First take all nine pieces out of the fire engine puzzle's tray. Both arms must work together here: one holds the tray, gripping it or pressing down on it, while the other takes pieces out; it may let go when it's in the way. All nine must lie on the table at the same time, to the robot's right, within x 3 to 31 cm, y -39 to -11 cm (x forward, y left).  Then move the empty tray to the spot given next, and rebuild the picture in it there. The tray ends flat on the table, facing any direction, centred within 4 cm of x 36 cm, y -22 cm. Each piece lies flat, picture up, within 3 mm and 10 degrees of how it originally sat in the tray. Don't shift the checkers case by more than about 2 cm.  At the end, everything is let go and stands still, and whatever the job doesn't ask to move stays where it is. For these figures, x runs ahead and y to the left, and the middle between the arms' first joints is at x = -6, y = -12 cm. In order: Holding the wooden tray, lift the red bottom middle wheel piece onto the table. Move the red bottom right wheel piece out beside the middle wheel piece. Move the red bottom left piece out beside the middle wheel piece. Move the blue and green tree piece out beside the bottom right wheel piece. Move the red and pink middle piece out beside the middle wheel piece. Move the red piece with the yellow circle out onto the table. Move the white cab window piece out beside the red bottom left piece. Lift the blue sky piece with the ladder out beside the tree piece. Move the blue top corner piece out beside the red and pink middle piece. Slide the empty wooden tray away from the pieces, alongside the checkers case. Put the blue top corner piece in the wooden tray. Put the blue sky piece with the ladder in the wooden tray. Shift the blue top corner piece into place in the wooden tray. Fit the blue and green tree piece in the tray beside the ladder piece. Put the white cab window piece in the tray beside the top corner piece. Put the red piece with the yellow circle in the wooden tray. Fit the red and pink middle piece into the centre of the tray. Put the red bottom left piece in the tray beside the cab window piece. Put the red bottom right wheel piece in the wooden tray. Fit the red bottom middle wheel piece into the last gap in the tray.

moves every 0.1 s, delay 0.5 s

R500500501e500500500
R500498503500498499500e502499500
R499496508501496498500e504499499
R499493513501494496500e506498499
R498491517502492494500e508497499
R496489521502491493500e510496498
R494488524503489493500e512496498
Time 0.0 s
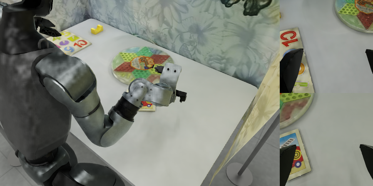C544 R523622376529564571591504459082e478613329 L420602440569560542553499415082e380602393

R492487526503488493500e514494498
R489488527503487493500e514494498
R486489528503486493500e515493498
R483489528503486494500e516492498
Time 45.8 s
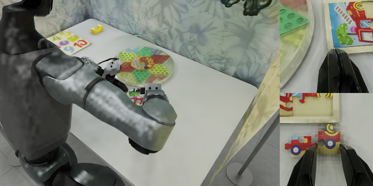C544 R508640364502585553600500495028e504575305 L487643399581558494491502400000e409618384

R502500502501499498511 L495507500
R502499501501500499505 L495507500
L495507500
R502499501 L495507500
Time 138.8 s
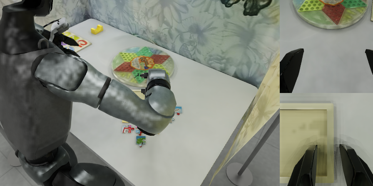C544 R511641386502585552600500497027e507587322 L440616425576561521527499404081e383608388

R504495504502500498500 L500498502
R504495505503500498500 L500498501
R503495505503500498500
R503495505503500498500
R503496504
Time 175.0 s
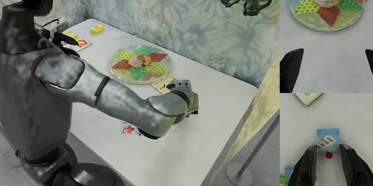C544 R532642374507583555600497492028e508582317 L440615426577561522527500404081e383607388

R501490524501515501500
R500496525501518502500
R500499524501519502500
R502499523500520502500
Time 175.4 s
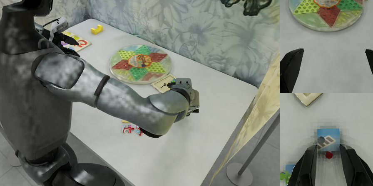C544 R533639374507584553600497491028e509581318 L440615426577561522527500404081e383607388

R502499523500520502500
R501499523500521502500
R502498523500520501500
R502498523500520501500
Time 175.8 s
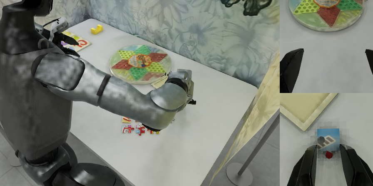C544 R534637383518584552596496472028e509583323 L440615426577561522527500404081e383607388

R502498523500520501500
R501498523501520501500
R501498522501518501500
R501497520501516501500
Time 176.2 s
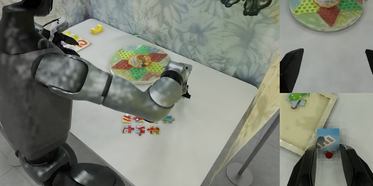C544 R535637392532584544584496447028e507587333 L440615426577561522527500404081e383607388

R501497517501513501500
R499498511501507500500
R498500510500503500500
R497500513
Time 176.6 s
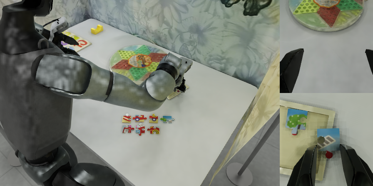C544 R536637399540584536571496430028e505589341 L440615426577561522527500404081e383607388

R497503513500500500500
R498503511
R498503511500499499500
R498501511
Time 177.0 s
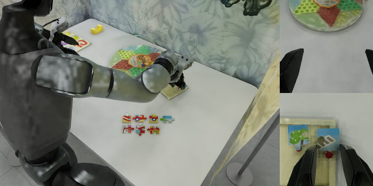C544 R537637402544584531561497421028e502589348 L440615426577561522527500404081e383607388

R498499509
R498498507
R497497507500498498500
R496496508500498498500
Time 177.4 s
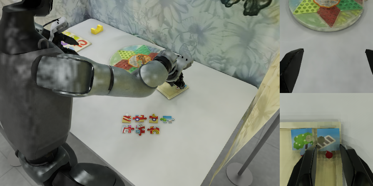C544 R537639404544585530559498420028e501588351 L440615426577561522527500404081e383607388

R496495508501497498500
R496495508501497498500
R496495508501497499500
R497497506
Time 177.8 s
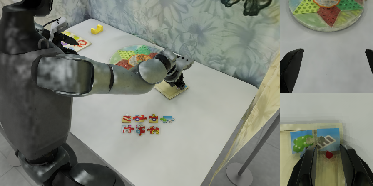C544 R537640405544585529558498419028e500588353 L440615426577561522527500404081e383607388

R497498506
R496496507
R496496508500497498500
R496495508501497498500
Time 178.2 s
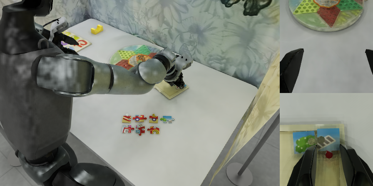C544 R537640405544584530559498419028e500588353 L440615426577561522527500404081e383607388

R496496507500497498500
R496496508501497499500
R497497506
R497497506
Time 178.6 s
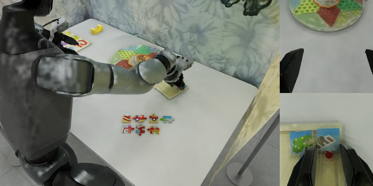C544 R537640405544585529558498419028e500588353 L440615426577561522527500404081e383607388

R496496507
R497496507
R497496507
R497496507
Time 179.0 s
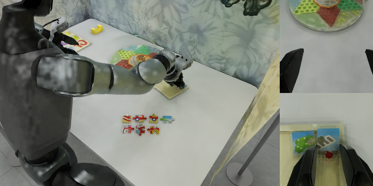C544 R537640405544585529559498419028e500588353 L440615426577561522527500404081e383607388

R496495507500497498500
R496495507500497498500
R496495508500497499500
R497497506
R497497505
R496497507500497498500
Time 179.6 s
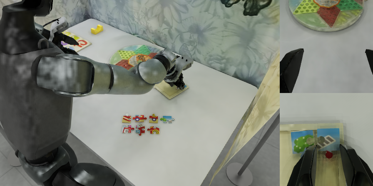C544 R537640405544585529558498419028e500588353 L440615426577561522527500404081e383607388

R495496508501497498500
R496497507501497498500
R496497507500497499500
R497497506
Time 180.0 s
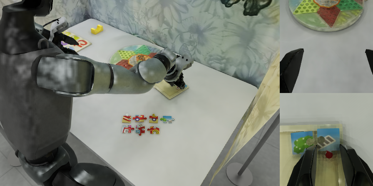C544 R537640405544585529558497419028e500588353 L440615426577561522527500404081e383607388

R497497505
R496496507500497499500
R496496507500497499500
R496498505500498499500
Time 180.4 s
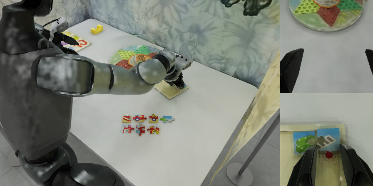C544 R537640405545584530559498419028e500588353 L440615426577561522527500404081e383607388

R495499503501499499500
R496498504
R496497505
R496498505
R496497506
R496497506
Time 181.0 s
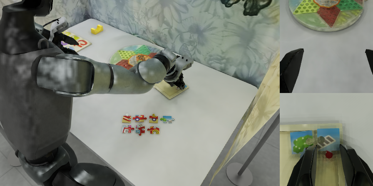C544 R537641404545585528558497418028e500588353 L440615426577561522527500404081e383607388

R496497506
R496497506
R496497506
R496497506
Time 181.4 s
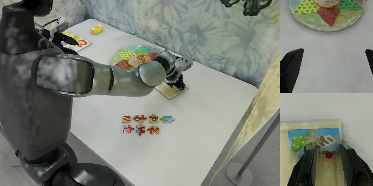C544 R537641404545584529558497418028e500589352 L440615426577561522527500404081e383607388

R497497506
R496497506
R496498506
R496497506
R496497506
R496497506
R496497506
R496497506
R496497506
R497498505
R498499503
R499499502
R499499502
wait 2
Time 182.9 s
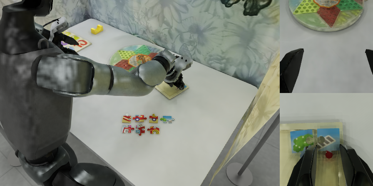C544 R537640405545584529558497419028e500589352 L440615426577561522527500404081e383607388

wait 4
R499502499
R498504499
R498504499
R499505498
R499504498
R500503498
R500502498499501499514
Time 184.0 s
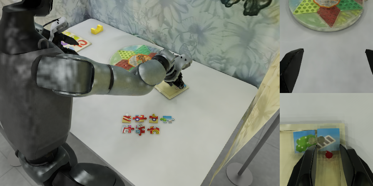C544 R536640405545584530559497419028e500589352 L440615426577561522527500404081e383607388

R500502498499501499507
R500502498
R500502498
R500503498
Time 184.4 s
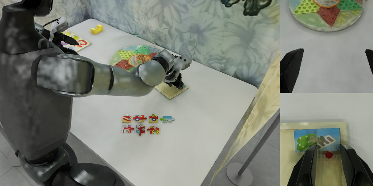C544 R536641405545584530559498419028e500589352 L440615426577561522527500404081e383607388

R500503498
R500503498
R500500498
R501498497
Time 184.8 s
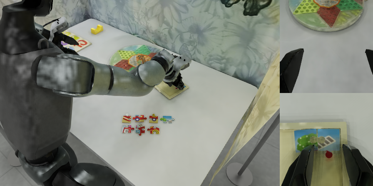C544 R536640405546584530559497419035e500589352 L440615426577561522527500404081e383607388

R500494499
R500492500
R498494505500499501506
R496496510501497500506
R495499511500497500500
R495501509500497499500
R498500507
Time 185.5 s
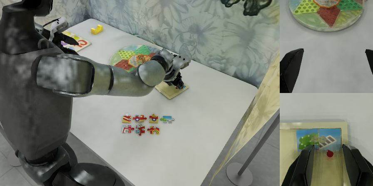C544 R535639406546584529559496419035e500589353 L440615426577561522527500404081e383607388

R500499506499498498500
R500498505
R501501504
R500504504
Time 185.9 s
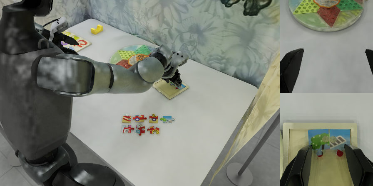C544 R533639409543585532562498421040e499587355 L440615426577561522527500404081e383607388

R501503503
R503501500
R503499500
R503498501
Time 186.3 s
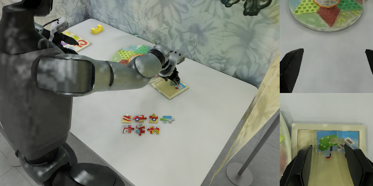C544 R532639412543585532563498422040e498586358 L440615426577561522527500404081e383607388

R503498501
R502498500
R502498500
R502498501
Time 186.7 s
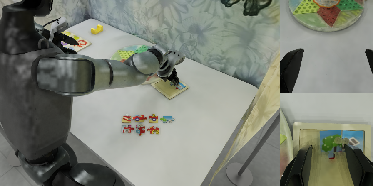C544 R531640412543585532563498422040e496586359 L440615426577561522527500404081e383607388

R503500498
R503499499
R502498500
R502498500
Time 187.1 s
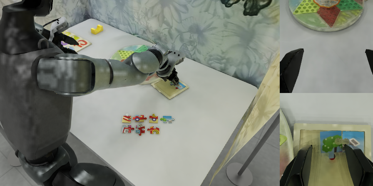C544 R531640413543584533563498423040e496585360 L440615426577561522527500404081e383607388

R502498500
R503500499
R502500499
R503500498
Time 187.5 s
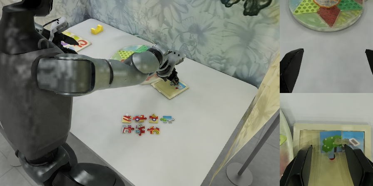C544 R531640412543585532563498422040e496585360 L440615426577561522527500404081e383607388

R503498500
R503499499
R503499498
R503499499
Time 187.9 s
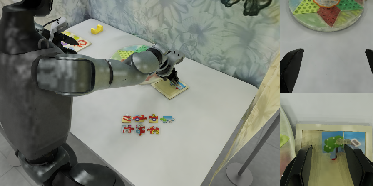C544 R531640413543585532563498422040e496585360 L440615426577561522527500404081e383607388

R503499499
R503500498
R503499499
R503499498
R503499499
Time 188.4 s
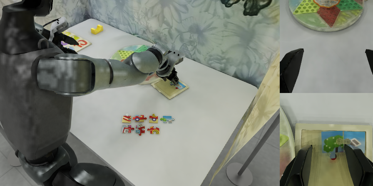C544 R531640413543584533563498423040e496585360 L440615426577561522527500404081e383607388

R502498500
R503500498
R502499499
R502499499
R503501499
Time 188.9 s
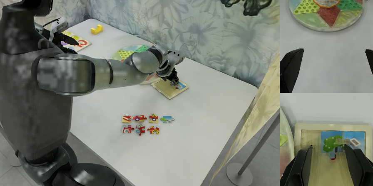C544 R531640413543584533563498422040e496585360 L440615426577561522527500404081e383607388

R504504498500502499500
R504506497
R503504498e499502500
R501504497
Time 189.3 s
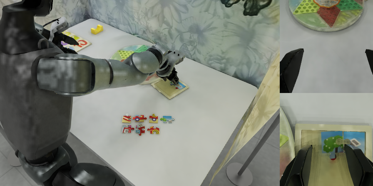C544 R531640413543584533563498423040e496585360 L440615426577561522527500404081e383607388

R501503497
R499503498
R498504499
R498503500
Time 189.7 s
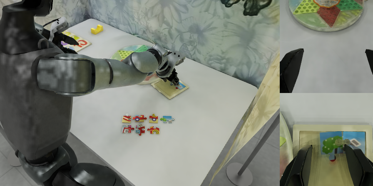C544 R532641413544584532561498421040e495586360 L440615426577561522527500404081e383607388

R497503501
R496503502
R496504501
R499503499498499499495
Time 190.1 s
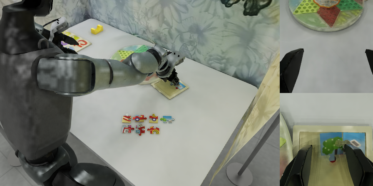C544 R532641413545583532561498421041e495586360 L440615426577561522527500404081e383607388

R500503498498499499495
R499503498499499500493
R499503499
R498503499
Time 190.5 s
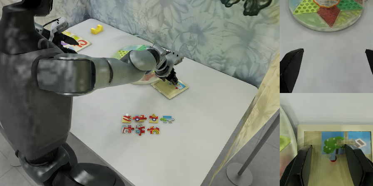C544 R530641414544584532561498421041e494585362 L440615426577561522527500404081e383607388

R499503498
R499503498
R499503497
R499503498
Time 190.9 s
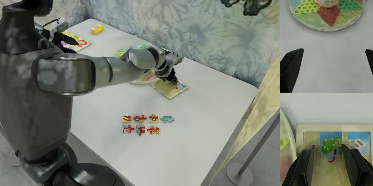C544 R531641414544584532561498421033e493585363 L440615426577561522527500404081e383607388

R499503498
R500503497498500500491
R499503498498499500491
R498503498498499500495
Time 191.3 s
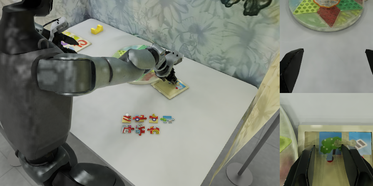C544 R531641414544584532561498421033e493585363 L440615426577561522527500404081e383607388

R498503499
R498503499
R499503498e501503498
R499503498499499499506e502504496
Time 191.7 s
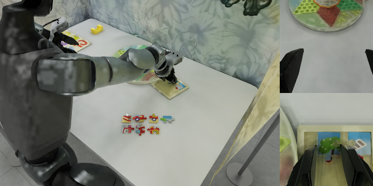C544 R531641414544584532561498421028e493584363 L440615426577561522527500404081e383607388

R499503497e503504496
R499503497
R499503497e500499501
R499503497e499497503
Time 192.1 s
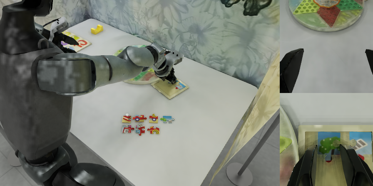C544 R530641415544584532561498421028e493584364 L440615426577561522527500404081e383607388

R500503497
R500503497e498498503
R500503497
R500503497
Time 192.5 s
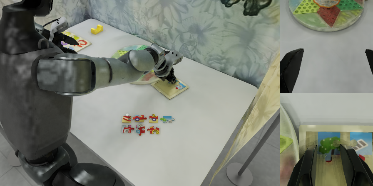C544 R530641415545583533561498421028e493585362 L440615426577561522527500404081e383607388

R500503497
R500503497
R500503497
R500503497
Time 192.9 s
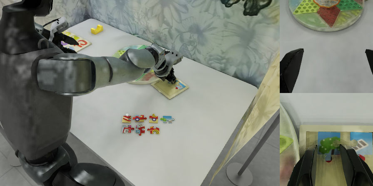C544 R530641415545583533562498421028e493585363 L440615426577561522527500404081e383607388

R500503497
R500503497
R500503497
R500503497
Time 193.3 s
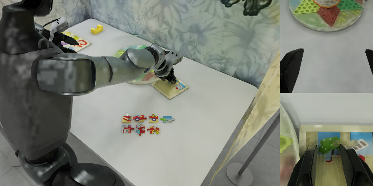C544 R530641415545583533561498421028e493584363 L440615426577561522527500404081e383607388

R500503497
R500503497
R500503497
R500500499
R500498502
R501499501498500500514e493493509
R502499500499499500507
R504499499
R502499501
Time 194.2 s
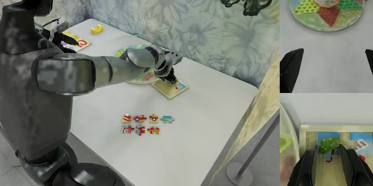C544 R530641415545583532561498421028e493584364 L440615426577561522527500404081e383607388

R503499501
R502499501
R502499501
R502496501
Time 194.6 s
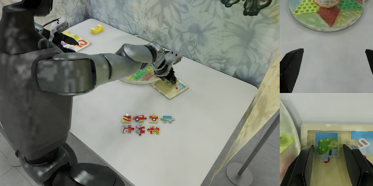C544 R530641415544584532562497422035e491582365 L440615426577561522527500404081e383607388

R502492502
R502490501
R503490499
R506495495499502499465
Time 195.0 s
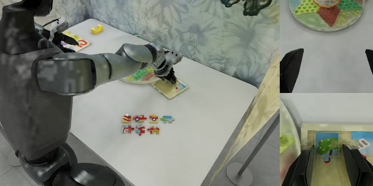C544 R530641415543584532562498422035e491582366 L440615426577561522527500404081e383607388

R508498492500502499465
R509500491500501499481e516511482
R509500492e519513479
R508502491e523517475
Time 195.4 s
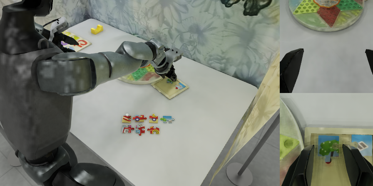C544 R530638416543584532563498422035e491580366 L440615426577561522527500404081e383607388

R506503494e524521474
R505503497e517524478
R508502499e508526484
R509501498e500524490
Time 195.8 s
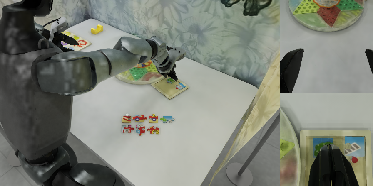C544 R532638414544584532561498421000e491578367 L440615426577561522527500404081e383607388

R509500496499502498500e496518495
R504502496e495513498
R502503495e496510499
R502501496e498507498
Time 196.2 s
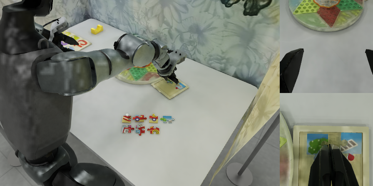C544 R532639413541585533563499422000e495577364 L440615426577561522527500404081e383607388

Re498505499
R502498501e496504501
R503498501e495503502
hold
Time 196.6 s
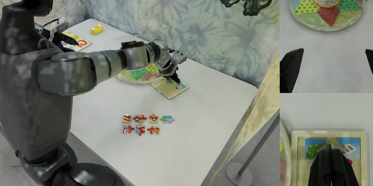C544 R534639412543585532561499421000e496581363 L440615426577561522527500404081e383607388

hold
hold
hold
hold
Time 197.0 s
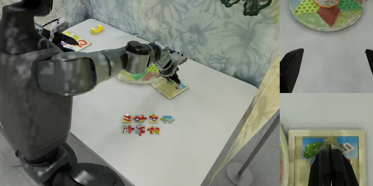C544 R535639412543584532561499421000e496582362 L440615426577561522527500404081e383607388

R498500501
hold
hold
R501501498
